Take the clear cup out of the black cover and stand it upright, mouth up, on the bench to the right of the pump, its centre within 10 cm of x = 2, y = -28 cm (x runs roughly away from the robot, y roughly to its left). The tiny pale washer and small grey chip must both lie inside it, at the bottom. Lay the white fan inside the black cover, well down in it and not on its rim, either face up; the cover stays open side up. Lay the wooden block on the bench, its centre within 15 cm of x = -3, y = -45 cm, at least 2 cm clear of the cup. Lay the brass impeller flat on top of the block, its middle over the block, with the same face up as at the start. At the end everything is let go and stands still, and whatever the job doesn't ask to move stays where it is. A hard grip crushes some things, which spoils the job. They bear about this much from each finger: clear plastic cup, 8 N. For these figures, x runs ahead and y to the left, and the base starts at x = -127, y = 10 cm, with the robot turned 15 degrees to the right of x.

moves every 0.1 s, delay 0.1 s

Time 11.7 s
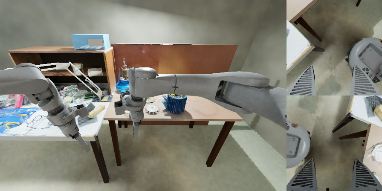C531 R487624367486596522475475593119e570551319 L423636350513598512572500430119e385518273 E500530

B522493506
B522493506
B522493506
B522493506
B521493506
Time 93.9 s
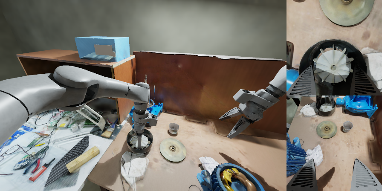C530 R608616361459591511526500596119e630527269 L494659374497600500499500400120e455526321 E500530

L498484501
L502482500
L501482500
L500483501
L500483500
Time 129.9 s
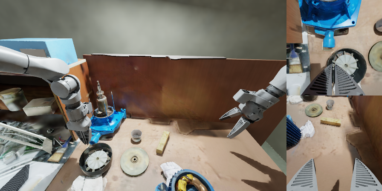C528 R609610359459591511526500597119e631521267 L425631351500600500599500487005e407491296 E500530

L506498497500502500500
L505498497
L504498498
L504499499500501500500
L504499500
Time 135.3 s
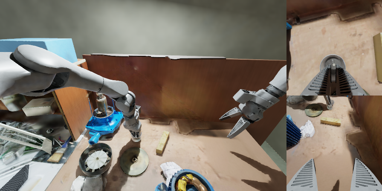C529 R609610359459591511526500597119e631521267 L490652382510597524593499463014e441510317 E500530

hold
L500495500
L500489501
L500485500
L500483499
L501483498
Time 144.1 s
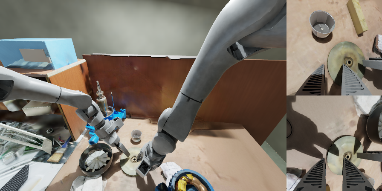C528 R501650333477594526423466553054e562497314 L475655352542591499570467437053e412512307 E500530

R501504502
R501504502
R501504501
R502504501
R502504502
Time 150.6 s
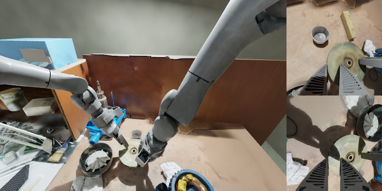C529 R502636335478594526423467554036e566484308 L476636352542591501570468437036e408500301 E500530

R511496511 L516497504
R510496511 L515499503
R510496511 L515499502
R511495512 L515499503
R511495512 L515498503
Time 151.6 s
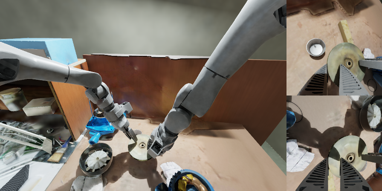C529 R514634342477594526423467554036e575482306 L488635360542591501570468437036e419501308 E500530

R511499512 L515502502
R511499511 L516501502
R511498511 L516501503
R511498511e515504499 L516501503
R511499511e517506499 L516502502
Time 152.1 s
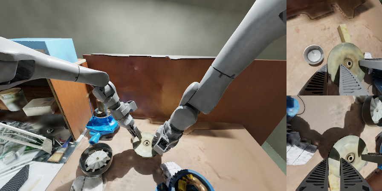C529 R520635346477594526423466554036e579482305 L494635365542591501571468437036e425502311 E500530

R512500512 L516502502
R512501511 L517501501
R512501510 L517501502
R512501509e517508499 L517501502
R512501509e519509498 L517501502
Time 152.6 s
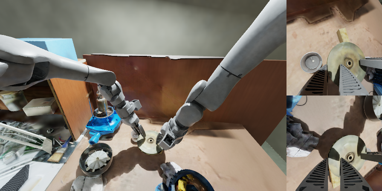C529 R526635351477594526422466553036e585483304 L500636369542591501571469437036e432504314 E500530

R511502509 L517501502
R512502509 L517501502
R512501509 L517501501
R512501509e518510497 L518501502
R512501509e521513496 L518501502
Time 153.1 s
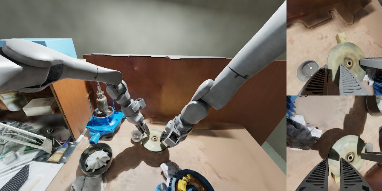C529 R532635355477594526422466553036e591486303 L506636373542591501571468437036e439507316 E500530

R511501509 L517501502
R510501509 L516501502
R511502509 L517501502
R511502508e518513496 L517501502
R510501507e521516494 L516501501
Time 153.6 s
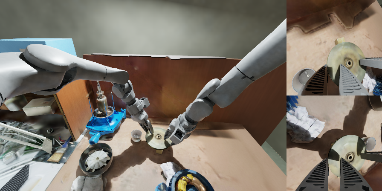C529 R538636359477594526422466553036e598489301 L513637377542591501571468437036e447510317 E500530

R506501506 L512501499
R503504505 L509504498
R502506504 L508507498
R502507503e512517499 L508508497
R502507503e515519497 L508508496
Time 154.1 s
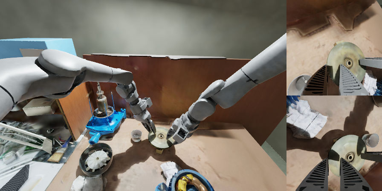C529 R542637361478594526422467554036e603494300 L516638379542591501571468437036e453513317 E500530

R501507503 L507507497
R501506503 L507506497
R500504504 L506506497
R499504504e509514498 L505505497
R499503503e511516497 L504505497
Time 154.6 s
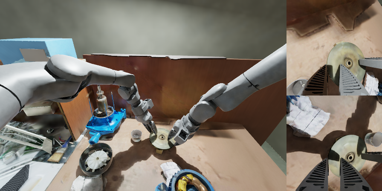C529 R544641362478594526422467554036e607499299 L518641380542591501571468437036e456516318 E500530

R500504502 L505504496
R500503503 L505504496
R499502503 L505504496
R498502503e507511498 L504504496
R498502503e508513497 L504503496
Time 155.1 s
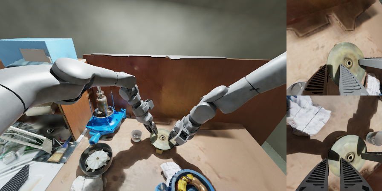C529 R545642362478594526423467554036e610503298 L519643380542591501571468437036e458518317 E500530

R499502502 L505503496
R499502502 L505503496
R498501503 L504503496
R498501503 L504503496
R498501503e505510498 L504503496
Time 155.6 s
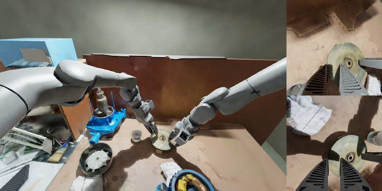C529 R545644363478594526423467554036e612507297 L520644380542591501570468437036e460519317 E500530

R498501504e506511497 L503503496
R499502503 L504502496
R499502502 L505502496
R499501502 L505503496
R498500502 L503503495
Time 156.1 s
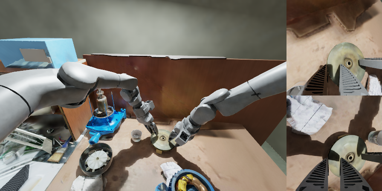C529 R546645363477594526423467554036e613509297 L520645381542591501570468437036e461520317 E500530

R498500502 L503502495
R498500502e503506499 L503501495
R498500502e503506499 L503501495
R498500502 L503501495
R497499502 L503501495
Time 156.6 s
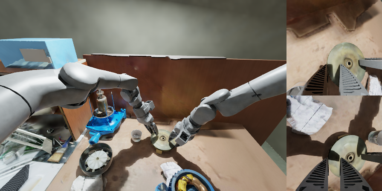C529 R546645363477594526423466554036e614511296 L520645381542591501571468437036e462521317 E500530

R497499502 L503501495
R498499502 L503501495
R498499502 L503501495
R497499502 L503501495
R497499502 L503501495
R498499502 L503501495
R498499502 L503501495
R497499502 L503501495
R497499502501500500534 L503501495498500500534
R498499502501500500534 L503501495498500500534
R500501500500500500521 L499502497499500501520
L497502499
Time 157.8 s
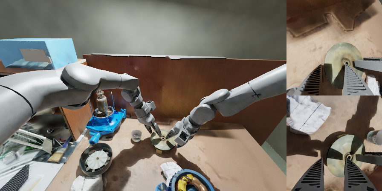C529 R545644364477594527423466554067e614511296 L522645380542591499570467437068e463521317 E500530

L497502500
L498501501
hold
R501495499 L498495500
R501489498 L497489501
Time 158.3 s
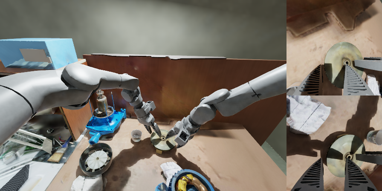C529 R545644364477593527423465554069e614510296 L521645379542591499570467437069e463521317 E500530

R503485499 L498484503
R504485499 L499483504
R503489499 L500488502
R504490498 L500488502
R506488496e508499491 L499486503
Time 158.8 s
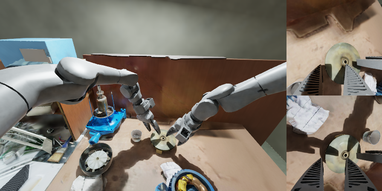C529 R545638364477593527423465553069e616507293 L520640380541591499570467437069e461517317 E500530

R506485497e509499489 L498483504
R504484499 L498483504
R503483499 L498483504
R504484498 L497483504
R504490498 L498489504
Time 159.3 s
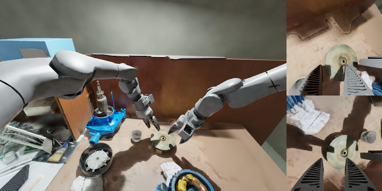C529 R547631362477593527423465554069e619506289 L519633381542591499571467437069e460513317 E500530

R504490498e506502492 L498489504
R505488497e508503490 L497486504
R504484498 L496484505
R504484499 L495484506
R505484498 L495484505
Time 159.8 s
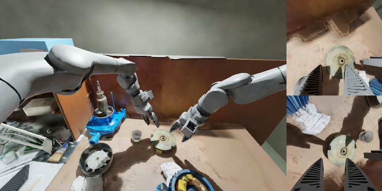C529 R549626361477594527423465554069e622505285 L517627382542591499570467437069e460510316 E500530

R504489498 L496488505
R502494499 L498494504
R502499499e503505498 L498498503
R502501498e502506499 L499499502
hold
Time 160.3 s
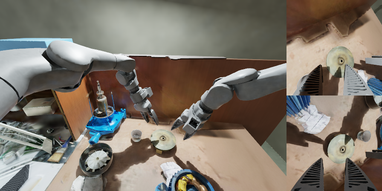C529 R550622361477593527423465554069e623505282 L517623383542591499570467437069e460508316 E500530

R501502498
R501501499
hold
hold
hold
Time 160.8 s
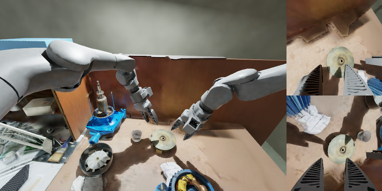C529 R550622360477593527423465554069e623505282 L516623383542591499570467437069e460508316 E500530

hold
hold
hold
hold
hold
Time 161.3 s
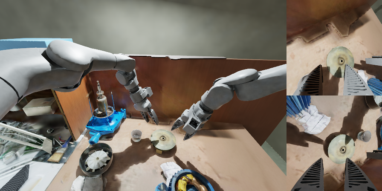C529 R550622360477594527423466554069e623505282 L516623383542591499570467437069e460508316 E500530

hold
hold
hold
hold
hold
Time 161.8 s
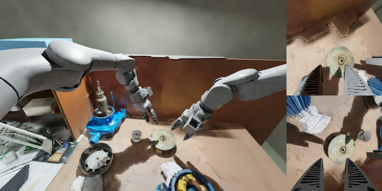C529 R550622360477594527423466554069e623505282 L516623383542591499570467437069e460508316 E500530

done
